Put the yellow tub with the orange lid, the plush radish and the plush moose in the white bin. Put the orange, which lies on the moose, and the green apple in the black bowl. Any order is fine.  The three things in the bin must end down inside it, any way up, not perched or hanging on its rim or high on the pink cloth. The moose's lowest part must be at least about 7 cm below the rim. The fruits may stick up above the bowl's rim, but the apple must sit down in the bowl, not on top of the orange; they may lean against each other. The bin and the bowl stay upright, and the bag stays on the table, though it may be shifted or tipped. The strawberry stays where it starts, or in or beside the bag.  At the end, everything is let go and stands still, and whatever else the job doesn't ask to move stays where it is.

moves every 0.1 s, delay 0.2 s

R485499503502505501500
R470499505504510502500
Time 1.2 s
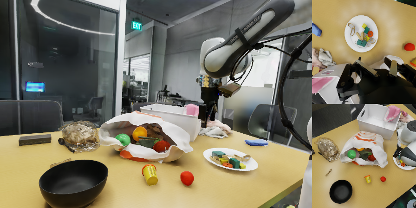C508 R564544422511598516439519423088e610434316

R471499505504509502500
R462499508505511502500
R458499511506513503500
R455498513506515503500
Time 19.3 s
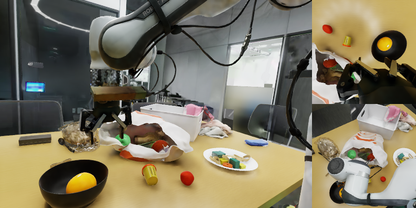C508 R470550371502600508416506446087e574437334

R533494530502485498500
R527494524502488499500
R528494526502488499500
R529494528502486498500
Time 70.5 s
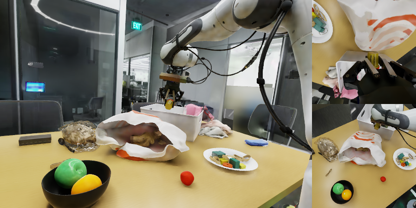C508 R525533481493599513404490527042e576448364

R508501539498505501490
R509501544498505501490
R507500536498504501490
R507510535498504501490
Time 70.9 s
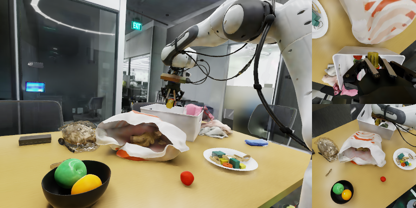C508 R527534492492599514406488531042e574454371

R506518535497504501490
R506525537497505501490
R505520529498504501490
R503527522498503501490
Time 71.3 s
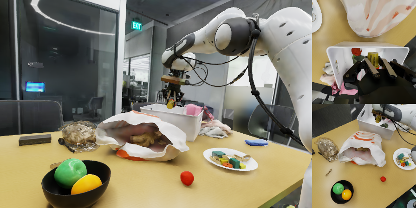C508 R529537503492599514407488535042e572462379

R501532514497503501490
R500538511497502501490
R501529508498502501490
R500532508
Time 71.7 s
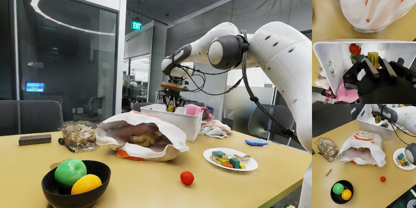C508 R530547509493599513408488537042e571471386

R500533507
R499535506
R500531504
R500528503499502502490
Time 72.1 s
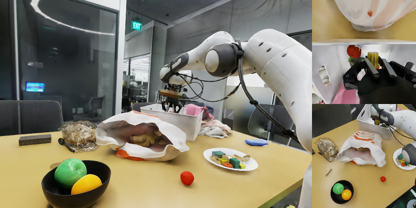C508 R530558511493599512408489538042e569476389

R500523502
R500518501
R499514502
R499511502
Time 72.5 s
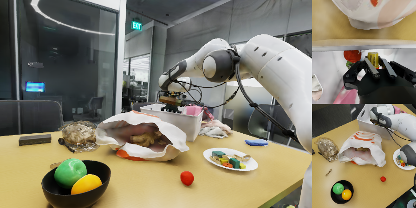C508 R530567511494599511408490538042e568480391

R500509501
R500508501
R500508501
R500507501
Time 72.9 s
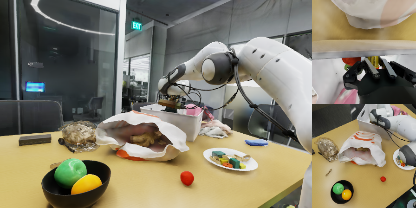C508 R529572511494599511408490538042e568482391

R500505501
R500503501
R500501501499501502514
R501500501499501502513
